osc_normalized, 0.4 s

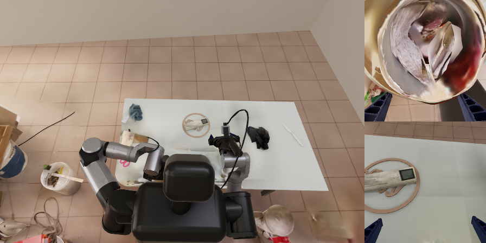R 445 -229 155, 81 10 -58, 13 -99 1, 103. L 192 113 100, -2 0 -100, -2 -100 0, 80. Camera -109 4 1286, 49 -1 -87, 1 -100 2

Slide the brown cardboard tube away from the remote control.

[0.000, 0.000, 0.000, 0.000, 0.000, 0.000, -1.00, 0.197, -0.013, -0.122, -0.008, -0.149, 0.056, -0.55]
